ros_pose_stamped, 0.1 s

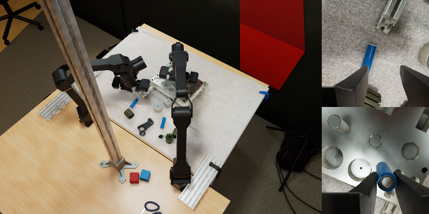R 396 -18 132, 22 6 -97, 34 -94 2, 15. L 235 145 104, 16 -12 -98, 35 -92 17, 34. Camera -339 -418 1217, 44 30 -85, 57 -82 0
right_pose: {position: {x: 0.3959, y: -0.0177, z: 0.1324}, orientation: {x: -0.979, y: -0.172, z: -0.113, w: 0.011}}
right_gripper: {position: 0.0150}
left_pose: {position: {x: 0.2347, y: 0.1451, z: 0.1036}, orientation: {x: 0.978, y: 0.183, z: 0.070, w: 0.074}}
left_gripper: {position: 0.0341}

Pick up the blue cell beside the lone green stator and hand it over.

right_pose: {position: {x: 0.3958, y: -0.0176, z: 0.1324}, orientation: {x: -0.979, y: -0.172, z: -0.113, w: 0.011}}
right_gripper: {position: 0.0000}
left_pose: {position: {x: 0.2345, y: 0.1496, z: 0.0804}, orientation: {x: 0.995, y: 0.096, z: 0.033, w: 0.024}}
left_gripper: {position: 0.0339}
